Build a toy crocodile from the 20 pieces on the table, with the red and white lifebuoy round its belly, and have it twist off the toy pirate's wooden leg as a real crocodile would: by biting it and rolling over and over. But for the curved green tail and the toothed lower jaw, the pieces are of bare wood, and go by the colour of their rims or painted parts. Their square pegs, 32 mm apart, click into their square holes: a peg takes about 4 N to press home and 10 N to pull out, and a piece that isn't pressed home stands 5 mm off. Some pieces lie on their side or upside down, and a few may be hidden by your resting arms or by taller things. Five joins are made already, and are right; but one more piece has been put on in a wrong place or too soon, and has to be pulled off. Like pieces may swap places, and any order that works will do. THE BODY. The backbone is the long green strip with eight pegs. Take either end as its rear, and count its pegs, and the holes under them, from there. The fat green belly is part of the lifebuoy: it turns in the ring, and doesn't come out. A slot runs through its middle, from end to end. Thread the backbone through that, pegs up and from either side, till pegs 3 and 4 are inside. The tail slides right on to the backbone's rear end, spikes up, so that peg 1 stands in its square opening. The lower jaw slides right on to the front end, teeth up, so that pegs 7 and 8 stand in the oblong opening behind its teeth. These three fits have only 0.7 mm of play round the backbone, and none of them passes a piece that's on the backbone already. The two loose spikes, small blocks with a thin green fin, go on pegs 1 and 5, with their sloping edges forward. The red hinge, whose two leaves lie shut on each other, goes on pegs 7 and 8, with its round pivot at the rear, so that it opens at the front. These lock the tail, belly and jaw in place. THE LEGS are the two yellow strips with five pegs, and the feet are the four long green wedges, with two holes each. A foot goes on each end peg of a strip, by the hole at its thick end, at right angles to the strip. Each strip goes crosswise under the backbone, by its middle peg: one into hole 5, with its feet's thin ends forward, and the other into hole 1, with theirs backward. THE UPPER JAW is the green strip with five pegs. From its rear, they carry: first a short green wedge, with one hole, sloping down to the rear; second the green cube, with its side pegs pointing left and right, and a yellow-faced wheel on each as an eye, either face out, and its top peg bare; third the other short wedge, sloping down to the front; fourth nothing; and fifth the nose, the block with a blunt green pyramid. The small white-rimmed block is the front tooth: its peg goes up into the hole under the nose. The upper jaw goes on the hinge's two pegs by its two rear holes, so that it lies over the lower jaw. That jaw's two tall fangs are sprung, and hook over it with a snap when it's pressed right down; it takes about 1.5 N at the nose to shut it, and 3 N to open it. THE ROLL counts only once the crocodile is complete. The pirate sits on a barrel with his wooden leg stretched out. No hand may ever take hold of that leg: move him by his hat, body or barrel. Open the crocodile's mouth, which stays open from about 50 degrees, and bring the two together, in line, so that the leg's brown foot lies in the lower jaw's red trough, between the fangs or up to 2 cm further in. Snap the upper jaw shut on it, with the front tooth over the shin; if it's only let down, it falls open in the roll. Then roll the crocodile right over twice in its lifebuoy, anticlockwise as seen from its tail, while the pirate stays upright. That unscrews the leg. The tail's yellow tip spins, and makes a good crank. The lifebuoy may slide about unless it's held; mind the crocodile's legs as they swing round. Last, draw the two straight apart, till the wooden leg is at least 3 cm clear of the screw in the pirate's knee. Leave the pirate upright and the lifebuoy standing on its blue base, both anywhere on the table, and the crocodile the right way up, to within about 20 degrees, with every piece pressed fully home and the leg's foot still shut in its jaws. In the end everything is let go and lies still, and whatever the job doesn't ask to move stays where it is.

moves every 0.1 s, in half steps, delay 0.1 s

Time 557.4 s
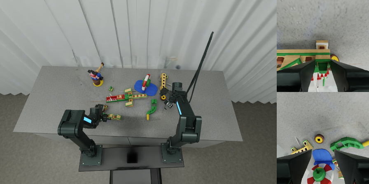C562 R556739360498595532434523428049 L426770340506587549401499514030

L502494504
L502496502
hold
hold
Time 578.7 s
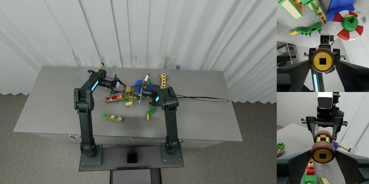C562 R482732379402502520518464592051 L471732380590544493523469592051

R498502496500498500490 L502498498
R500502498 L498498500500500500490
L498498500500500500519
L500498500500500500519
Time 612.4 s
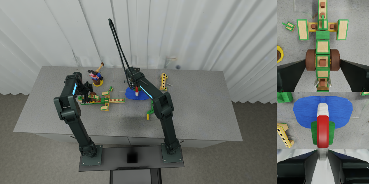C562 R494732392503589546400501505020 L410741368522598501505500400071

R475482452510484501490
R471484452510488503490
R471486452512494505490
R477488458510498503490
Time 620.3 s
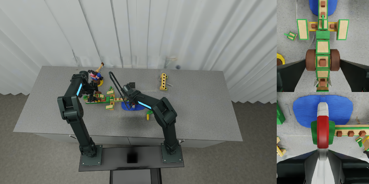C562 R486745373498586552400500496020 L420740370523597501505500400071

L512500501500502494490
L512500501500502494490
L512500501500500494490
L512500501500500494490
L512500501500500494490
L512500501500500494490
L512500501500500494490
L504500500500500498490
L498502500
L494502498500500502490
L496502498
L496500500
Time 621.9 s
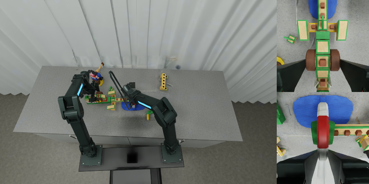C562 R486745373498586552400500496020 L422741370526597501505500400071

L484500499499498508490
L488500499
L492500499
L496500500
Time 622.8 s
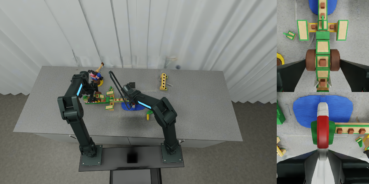C562 R486745373498586552400500496020 L420741369522597501505500400071

L496500502500502494490
L500502502500502494490
L504502500500502494490
L504502500
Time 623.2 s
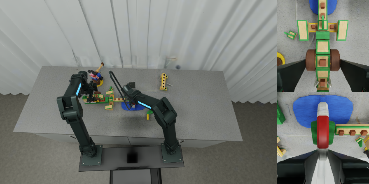C562 R486745373498586552400500496020 L419740370524597502505500400071

L504502500
L502502500
L502502500
hold
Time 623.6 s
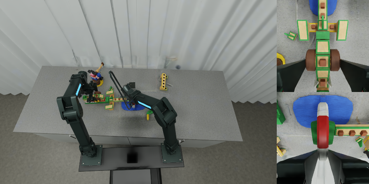C562 R486745373498586552400500496020 L419740370525597502505501400071

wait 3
L502500500
L504500500
L508500501
L510500501
L514500501
L514500501
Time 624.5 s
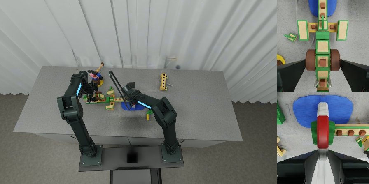C562 R486745373498586552400500496020 L421740370526597502504501400071

L510500501
L506500498
L502498498
hold
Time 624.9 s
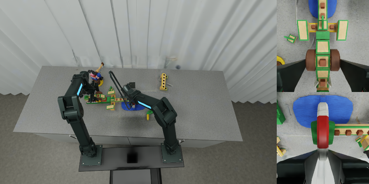C562 R486745373498586552400500496020 L422741370526597501504500400071

hold
hold
hold
hold
hold
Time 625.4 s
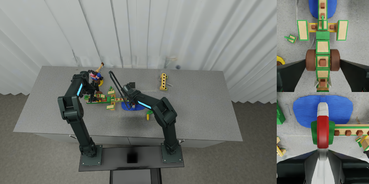C562 R486745373498586552400500496020 L422740370526597502504501400071

hold
L508502501
L518504501498500498490
L536504503
L550502504
L558502504
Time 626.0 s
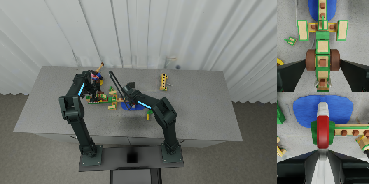C562 R486745373498586552400500496020 L427741370526597501504500400071

L558500504
L556500504
L556500504
L552500504
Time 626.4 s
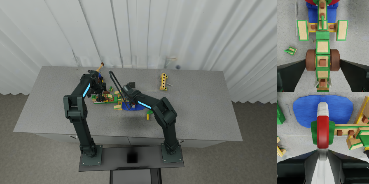C562 R486745373498586552400500496020 L439741370526596501504500400071

L546500503
L534500502
L528500502
L524500502
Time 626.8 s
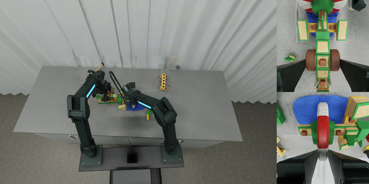C562 R486745373498586552400500496020 L446741370526597501505500400071

L522500504
L520500503
L520502503
L514502503
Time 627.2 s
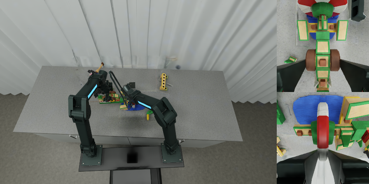C562 R486745373498586552400500496020 L449740370525597501505500400071

L514502503
L516502503
L516502503
L510502503
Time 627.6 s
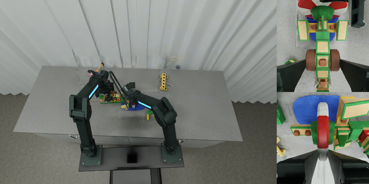C562 R486745373498586552400500496020 L451740371526597501505500400071

L506502502
L502502502
L502502502
L504502502
hold
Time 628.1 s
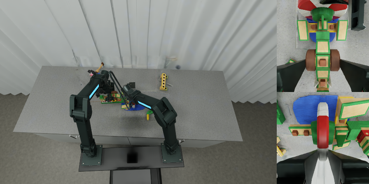C562 R486745373498586552400500496020 L451741371526597501505500400071

hold
hold
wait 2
R498502498500500500519
R498502498500500500519
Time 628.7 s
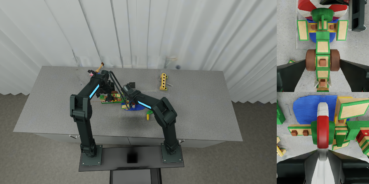C562 R486745372497586551400500495023 L452741371526597501505500400071

R500498502502500500514
R501484514508504501500
R501472508508504501500
R504462498506504500500
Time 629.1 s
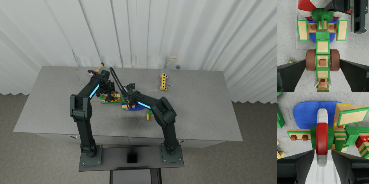C562 R486746371497587549400500495037 L452741371526597501505500400071

R504442476
R505428460
R543442457502502498511
R583464462500504498511
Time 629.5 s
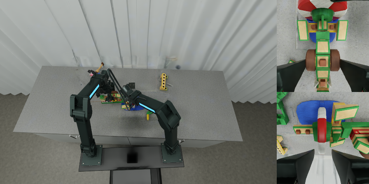C562 R487736366496586551400499495040 L452741371526597501505500400071

R612520474498506496513
R614562482500504498508
R607588488500502500512
R599584493504502502509
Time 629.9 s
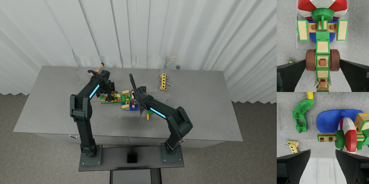C562 R508742360501587549400501500057 L452741371526597501505500400071

R586586498506502504509
R582592500506500502505
R557598512506500502500
R536596525506498502500
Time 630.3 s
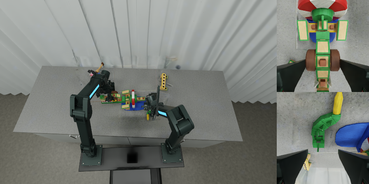C562 R528764357503588548400502503067 L452741371526597501505500400071

R512564531508498505500
R502534530508498505500
R494510522506498502500
R495502510
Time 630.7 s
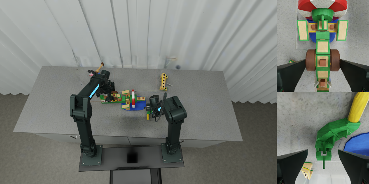C562 R530773362502587550400500503067 L452741371526597501505500400071

hold
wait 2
R499510508
R501520512
R501526516
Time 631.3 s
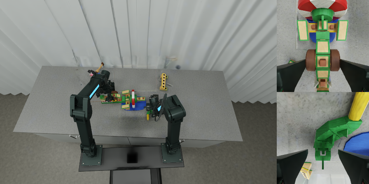C562 R530775363502587550400501503067 L452741371526597501505500400071

R501522516
R499518514
R499514512
R499512510
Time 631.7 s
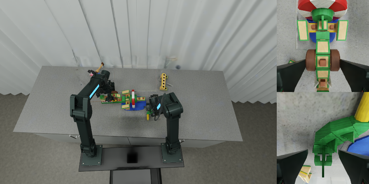C562 R530779365502587550400501503067 L452741371526597501505500400071

R501512508
R501514508
R500510506
R500506504
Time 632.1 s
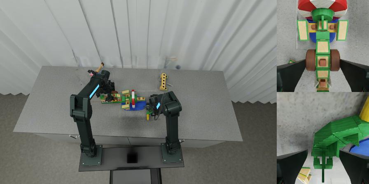C562 R530781367502587550400500503067 L452741371526597501505500400071

R500504504
R500504502500500502460
R500502500500500502460
R500502500500500502472
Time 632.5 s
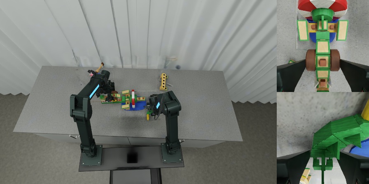C562 R530782367501586550400500502044 L452741371526597501505500400071

R500502500500500500483
R500502500500500500483
R500502500500500500483
R500500500
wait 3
R500492500
R500482500
R500462500500474500490
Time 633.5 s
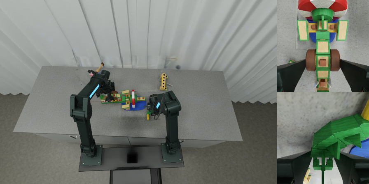C562 R530781367501587550400500502044 L452741371526597501505500400071

R498446504500450500490
R497450508500426500490
R495462508500410498490
R493470508500402498490
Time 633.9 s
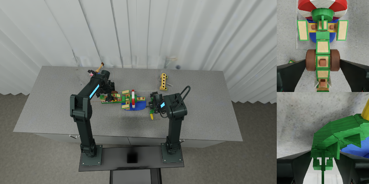C562 R531773369482587547406499466044 L452741371526597501505500400071

R491470507500400498490
R489470507500400500490
R490474503498400500490
R488478497496400500490
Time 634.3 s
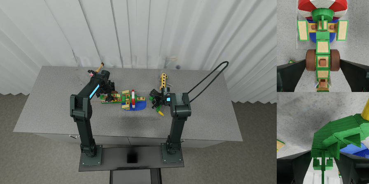C562 R531768373461587530441501419044 L452741371526597501505500400071

R486476497496400502490
R474476494496408504490
R467476490496416504490
R461484483494446504490
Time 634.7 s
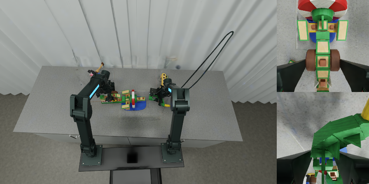C562 R529764377453588505494502400044 L452741371526597501505500400071

R462490477494476506490
R475494480494494506490
R487492489496498506490
R492490493496500506490
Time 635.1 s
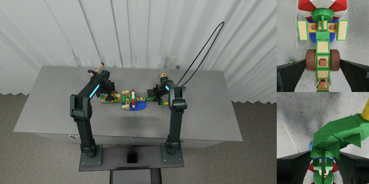C562 R525764375452588499505501400044 L452741371526597501505500400071

R492490493496500506490
R492492493496500506490
R493492491496500504490
R494494494
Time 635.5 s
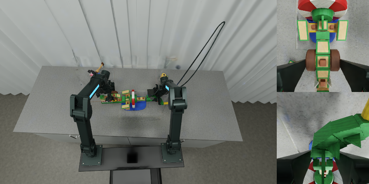C562 R524764375451587498505500400044 L452741371526597501505500400071

R496496496
R496496500
R496496500
hold
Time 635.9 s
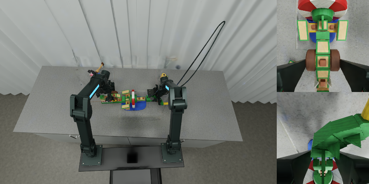C562 R524764374451587497505499400044 L452741371526597501505500400071

hold
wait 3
R498498500500500502490
R496498502
R494498502
